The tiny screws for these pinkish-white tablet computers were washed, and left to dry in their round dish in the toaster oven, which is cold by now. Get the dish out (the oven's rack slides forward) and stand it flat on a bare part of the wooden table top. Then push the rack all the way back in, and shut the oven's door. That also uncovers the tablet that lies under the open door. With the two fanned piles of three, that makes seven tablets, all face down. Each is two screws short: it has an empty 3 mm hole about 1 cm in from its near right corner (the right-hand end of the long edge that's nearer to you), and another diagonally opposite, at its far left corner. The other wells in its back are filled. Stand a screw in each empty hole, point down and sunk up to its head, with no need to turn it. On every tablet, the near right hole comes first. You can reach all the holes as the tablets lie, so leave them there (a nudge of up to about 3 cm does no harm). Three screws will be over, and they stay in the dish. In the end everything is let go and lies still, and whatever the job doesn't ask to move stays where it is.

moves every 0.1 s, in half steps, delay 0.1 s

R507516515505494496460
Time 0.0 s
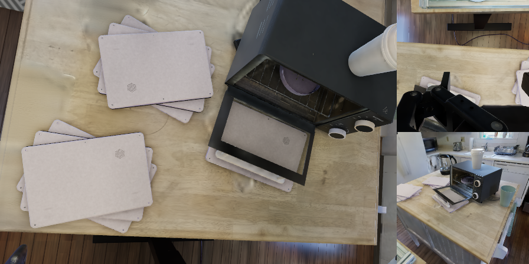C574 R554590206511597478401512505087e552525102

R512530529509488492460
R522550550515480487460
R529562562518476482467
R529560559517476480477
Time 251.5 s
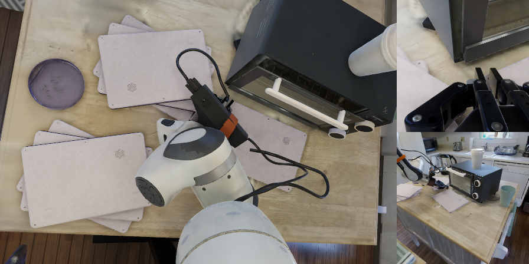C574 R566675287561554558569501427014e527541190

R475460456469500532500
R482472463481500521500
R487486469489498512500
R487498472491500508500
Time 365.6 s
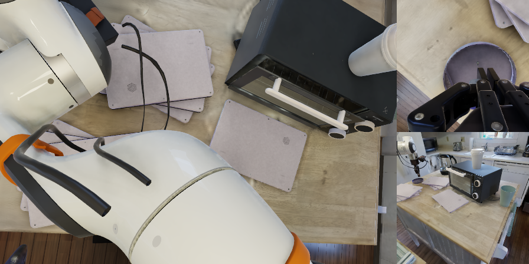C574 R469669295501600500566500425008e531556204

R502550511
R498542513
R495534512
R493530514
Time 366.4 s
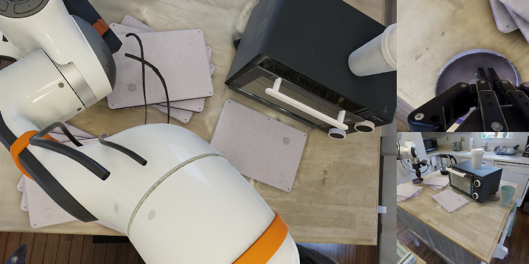C574 R470678295500600498566499425008e530560206

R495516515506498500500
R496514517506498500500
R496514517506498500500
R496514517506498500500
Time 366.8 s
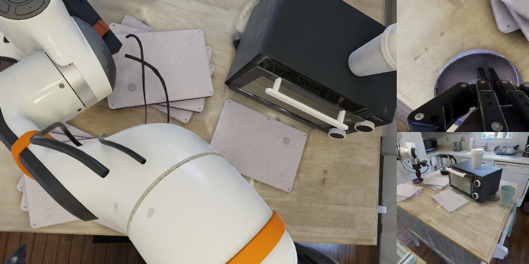C574 R470679294500600498566498425008e530560207

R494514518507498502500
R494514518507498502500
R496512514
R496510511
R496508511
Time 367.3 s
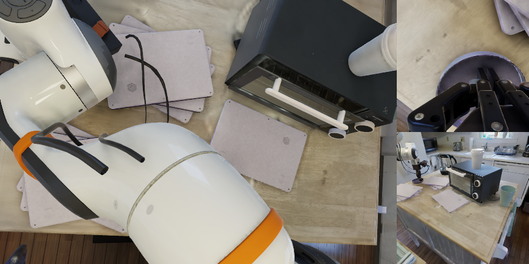C574 R470680295500600500566500425008e530561207

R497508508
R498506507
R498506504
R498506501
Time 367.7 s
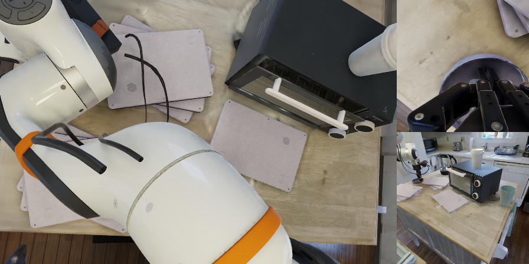C574 R470681296500600501566501425008e530561207

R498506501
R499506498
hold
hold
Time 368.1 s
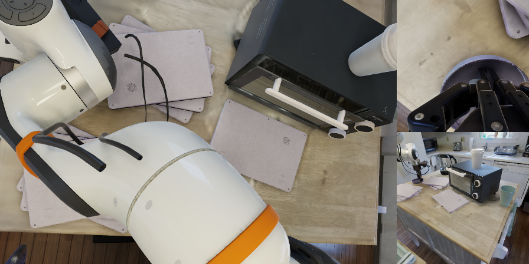C574 R470681297500600501566501425008e530562208

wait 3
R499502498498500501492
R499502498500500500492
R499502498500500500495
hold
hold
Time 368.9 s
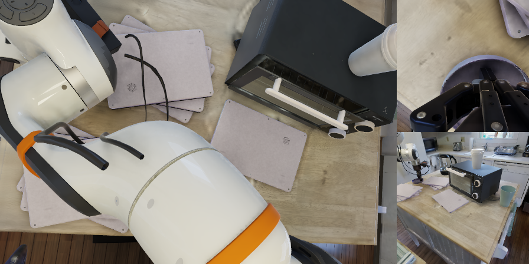C574 R470681297500600501566501425002e530562208

hold
R500476500
R500450500
R509422511505502490498
R523396520510504481498
R539408527517506467498
R547430533522506458498
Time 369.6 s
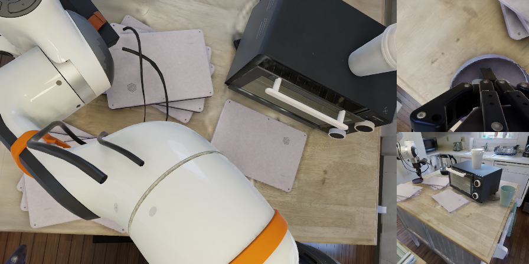C574 R470675300502600505566503425002e530560207

R551454538526508451498
R552470542528510450498
R553474547529510451498
R553476552531510453498
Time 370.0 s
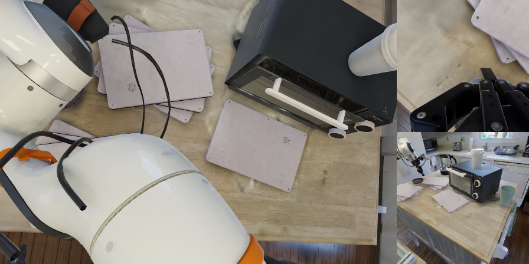C574 R475669305520596517564500423002e525559204

R551478556531510453498
R551478559532510454498
R549476561533510453498
R548474562533510453498
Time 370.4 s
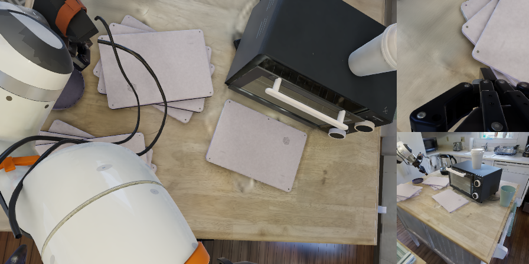C574 R482669313544584532561498421002e516564203

R548472562535510454498
R544470560534510457498
R533470548527508467498
R528476542523508472498
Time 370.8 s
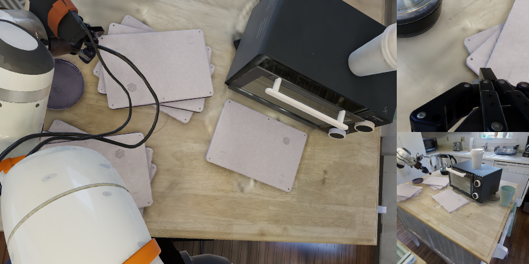C574 R488668320559569542559499419002e510572202

R527476538520508475498
R527476535520508475498
R523478530517508477498
R518478524516506481498
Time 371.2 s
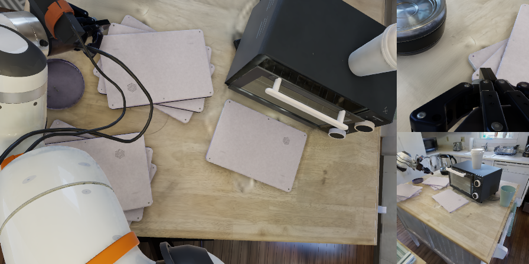C574 R491669325568556548558500418002e506580203

R513482518512506487498
R510484512508506491498
R509480508505506493498
R508478506505506493498
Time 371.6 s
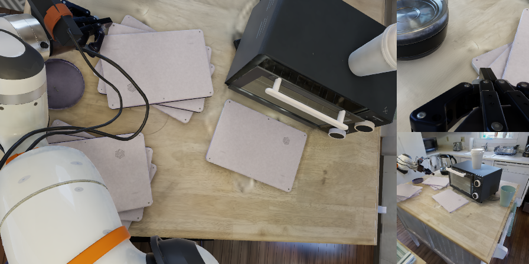C574 R492671327570551549557500418002e505586203

R510478505503506495498
R511476504503506495498
R511476504503506495498
R510476502503506495498
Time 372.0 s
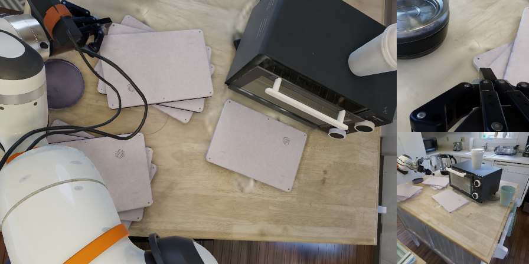C574 R492672328571551550557501418002e505588203

R510474502503506495498
R510472502503506495498
R511472501503506495498
R511472501503504495498
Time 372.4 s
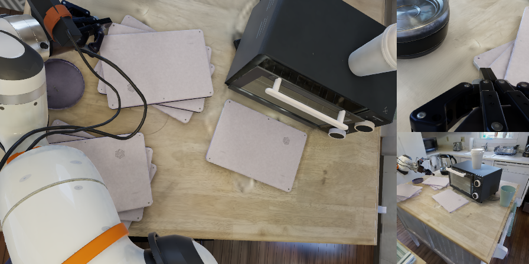C574 R492672328571550550557501418002e505589204

R511472501503504495498
R508474501
R504482499
R503488497
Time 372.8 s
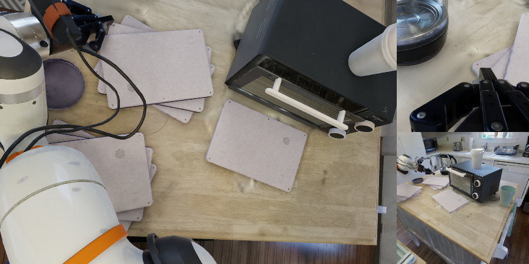C574 R493670328572548549556501417002e505589203

R502496496
hold
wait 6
R502502496
hold
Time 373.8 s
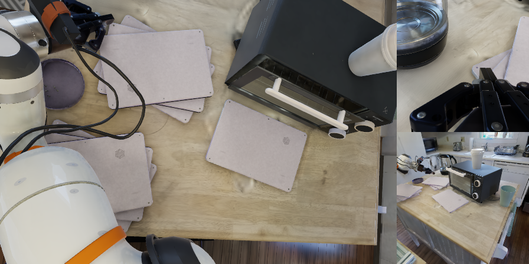C574 R493668328573547549556501417002e504588203

hold
hold
hold
hold
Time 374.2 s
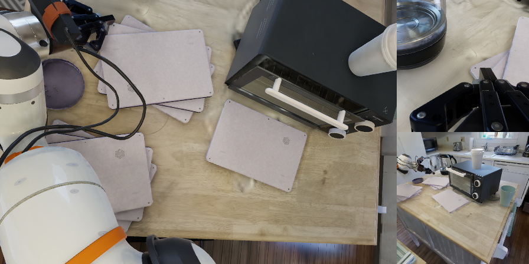C574 R494668328573547549556500417002e504588203

hold
R515506514
R533508527
R545516538
R551524544
R543528544
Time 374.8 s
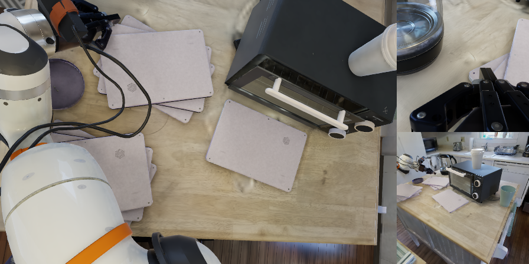C574 R497669329574548548554500416002e505588204

R531530539
R520528536
R511526535
R505520533
